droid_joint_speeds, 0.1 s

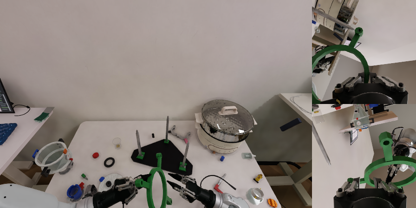R joints -66 53 2 82 -119 -25 66, 363 -55 212, 29 89 35, -94 21 25, 34. L joints 162 37 -62 -113 -159 11 68, 327 24 305, 38 -90 22, 32 35 88, 13. Camera 100 -9 833, 76 2 -65, 2 -100 -1

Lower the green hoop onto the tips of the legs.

[0.07, 0.07, -0.06, 0.10, -0.11, 0.08, -0.18, 0.61, -0.01, -0.01, 0.00, 0.00, 0.00, -0.01, -0.01, 1.00]
